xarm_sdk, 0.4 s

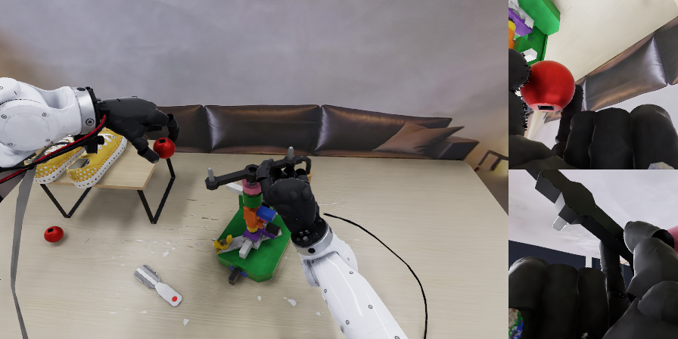R 502 -36 293, 85 53 0, 0 1 -100, 12, tips -36 -138 192, -17 -150 189, -42 -128 96, -29 -131 86, -8 -124 83. L 546 192 311, -19 -48 -86, 93 -37 1, 43, tips -24 122 204, -15 174 190, -28 134 93, -16 135 89, 2 128 78. Camera 83 -17 686, 72 1 -69, 1 -100 -1
right.set_servo_cartesian([501.9, -36.1, 292.7, -89.8, 0.3, -57.9])
right.set_gripper_position(109)
right.move_thumb(-36.0, -138.1, 191.6)
right.move_index(-17.2, -150.3, 189.3)
right.move_middle(-42.2, -128.0, 96.2)
right.move_ring(-28.7, -131.2, 86.3)
right.move_little(-8.1, -123.9, 83.5)
left.set_servo_cartesian([545.8, 191.5, 310.7, 179.6, 30.7, 67.8])
left.set_gripper_position(379)
left.move_thumb(-24.3, 122.2, 203.7)
left.move_index(-15.3, 174.2, 189.8)
left.move_middle(-28.2, 133.7, 93.0)
left.move_ring(-15.9, 135.1, 89.2)
left.move_little(2.2, 127.8, 77.7)

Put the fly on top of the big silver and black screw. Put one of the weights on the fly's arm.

right.set_servo_cartesian([501.9, -35.6, 282.1, -89.9, 0.3, -57.9])
right.set_gripper_position(0)
right.move_thumb(-36.2, -138.4, 191.5)
right.move_ring(-28.8, -131.3, 86.2)
left.set_gripper_position(0)
left.move_thumb(-24.6, 122.6, 203.7)
left.move_index(-15.4, 174.3, 189.8)
left.move_middle(-28.4, 133.9, 92.9)
left.move_ring(-16.0, 135.2, 89.2)
